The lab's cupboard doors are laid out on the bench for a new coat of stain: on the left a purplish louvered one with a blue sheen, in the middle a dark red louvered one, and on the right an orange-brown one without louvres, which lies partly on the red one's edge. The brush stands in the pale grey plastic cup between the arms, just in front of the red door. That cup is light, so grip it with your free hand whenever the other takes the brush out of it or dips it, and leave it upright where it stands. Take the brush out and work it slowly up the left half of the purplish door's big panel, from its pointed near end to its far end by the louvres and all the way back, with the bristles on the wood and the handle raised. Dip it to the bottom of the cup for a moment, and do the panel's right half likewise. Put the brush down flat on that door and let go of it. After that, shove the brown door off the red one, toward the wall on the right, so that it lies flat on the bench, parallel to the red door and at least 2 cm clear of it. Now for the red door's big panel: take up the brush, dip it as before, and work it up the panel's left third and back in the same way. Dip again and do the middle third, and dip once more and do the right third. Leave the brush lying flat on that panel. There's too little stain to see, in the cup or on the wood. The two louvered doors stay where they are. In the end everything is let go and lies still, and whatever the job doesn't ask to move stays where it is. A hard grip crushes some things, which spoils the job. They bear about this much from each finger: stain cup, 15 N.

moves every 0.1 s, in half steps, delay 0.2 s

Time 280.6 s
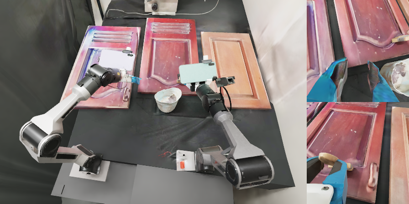C560 R542678393492555583599499511025 L479677389534576556593481469029

R502514517493500499490
R503512518492502501490
R503512518492502501490
R506512518492502501490
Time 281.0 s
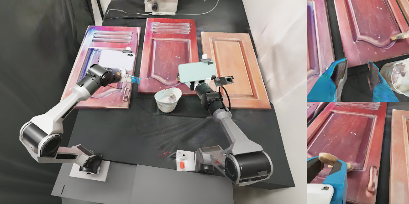C560 R542678396492554584599498511025 L479677389534576556593481469029

R506512518492502501490
R506512515493502499490
R506512515494504501490
R506514515493504502490
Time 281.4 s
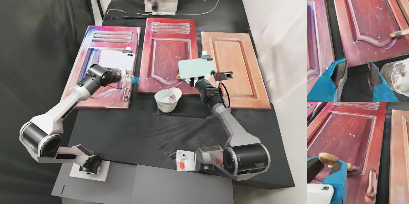C560 R542678401492555583599498511025 L479677389534576556593481469029

R506512518494504501490
R508514519493502499490
R508514519493502499490
R509512520493502499490
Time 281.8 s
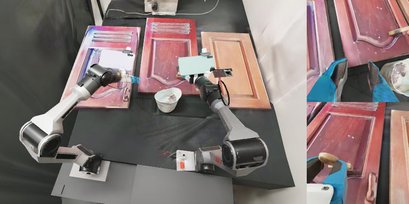C560 R543678404493555583600498509025 L479677389534576556593481469029

R508512519494504501490
R508514512494504501490
R506512512493504502490
R506512515494502501490
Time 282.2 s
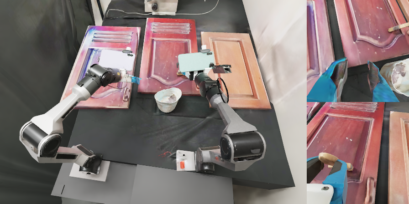C560 R543678408494556583600498508025 L479677389534576556593481469029

R506512518494502501490
R506512518494502501490
R505512519494502501490
R505512519494502501490
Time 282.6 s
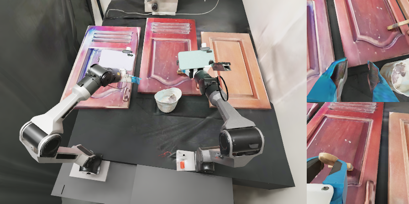C560 R544677411494556583600498508025 L479677389534576556593481469029

R505512519494502501490
R506512512494502501490
R506512512494502501490
R506512515494502501490
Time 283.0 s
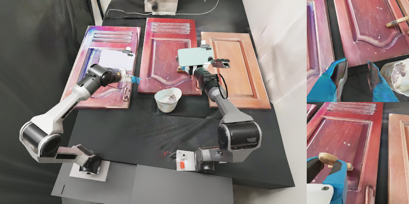C560 R544677415495556583600498508025 L479677389534576556593481469029

R506512518494502501490
R505512519494502501490
R505512519494502501490
R506512518494502501490
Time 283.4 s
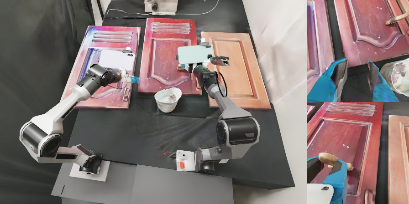C560 R544677419495556583600498507025 L479677389534576556593481469029

R506512518494502501490
R507512511494502501490
R507512511494502501490
R507512513
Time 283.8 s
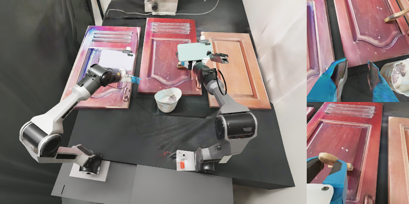C560 R544677422495556583600498507025 L479677389534576556593481469029

R506512518
R505512519
R506512518
R506512518
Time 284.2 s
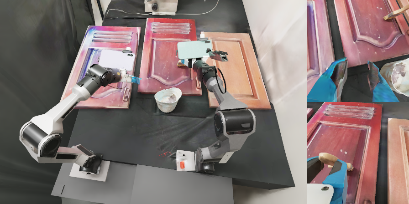C560 R544677426496556583600498507025 L479677389534576556593481469029

R505512517496502502490
R505512517
R505512517
R505512519
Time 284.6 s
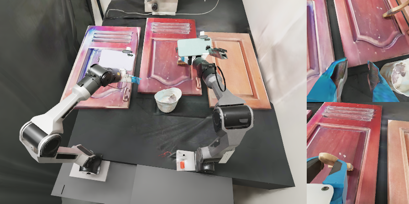C560 R545678430496556583600498507025 L479677389534576556593481469029

R506512521496504502490
R505512519
R506512518
R505512517
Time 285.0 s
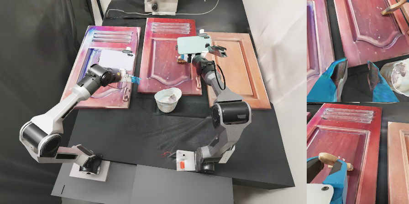C560 R545678433496555583600499505025 L479677389534576556593481469029

R505512517
R506512518496502499490
R506512518
R506512518
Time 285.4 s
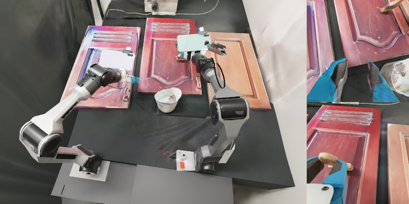C560 R545678437497555584600499505025 L479677389534576556593481469029

R506512518497502500490
R506512518
R507512516
R509512518
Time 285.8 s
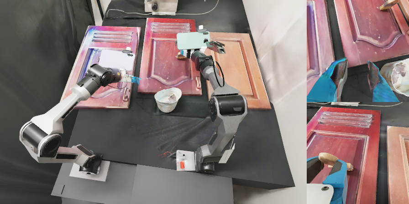C560 R545678441497554584600498505025 L479677389534576556593481469029

R509512518
R508512519497502500490
R508512519
R508512519
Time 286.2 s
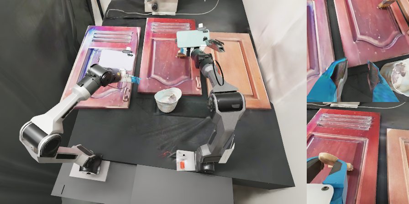C560 R545678445497554584600498505025 L479677389534576556593481469029

R508512519499502502490
R509512515
R507512516
R506510518
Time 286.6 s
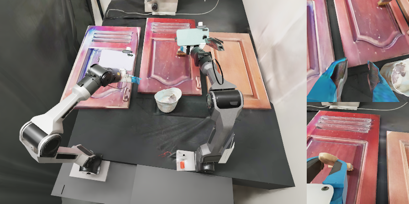C560 R545678448497553585600498505025 L479677389534576556593481469029

R508510519
R508512519497502500490
R508512519
R508510519499502502490
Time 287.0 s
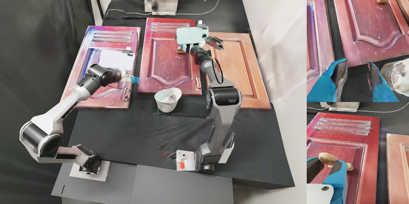C560 R546678452497552586600498504025 L479677389534576556593481469029

R507510516
R507510516
R509510518
R508510519499502502490
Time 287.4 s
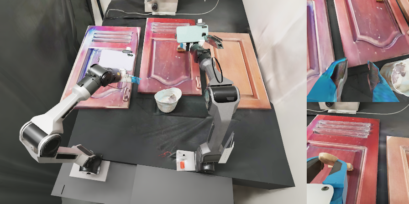C560 R546678455497551586600498504025 L479677389534576556593481469029

R508510519
R508510519
R506510521
R506510515497502500490
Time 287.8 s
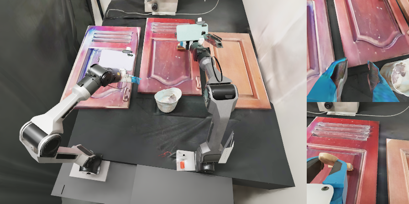C560 R546678459498550587600498504025 L479677389534576556593481469029

R507510513
R507510516499502502490
R508510519
R508510519
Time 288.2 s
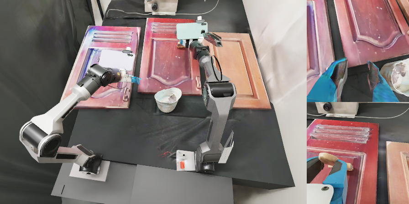C560 R546679463498549587600498504025 L479677389534576556593481469029

R509510520499502502490
R508510519
R507508513
R507510513499502502490
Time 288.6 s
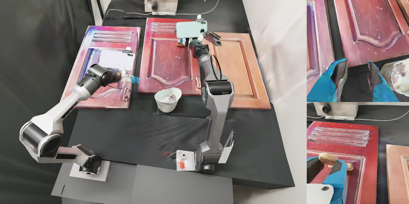C560 R547679467498547588600498503025 L479677389534576556593481469029

R507508516
R508508519499502502490
R508508522500502500490
R509508520
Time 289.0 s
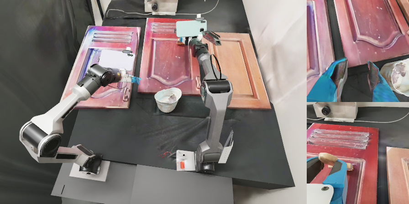C560 R547679470498546589600498503025 L479677389534576556593481469029

R509508520500502500490
R508508512
R510508513499502502490
R510508516
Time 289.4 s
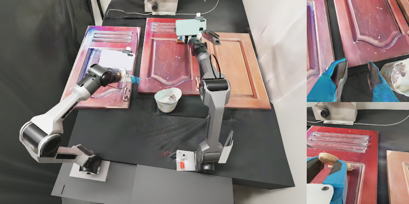C560 R547679473498545589600498503025 L479677389534576556593481469029

R509508520502502501490
R509508520
R509506520
R511506522502502501490
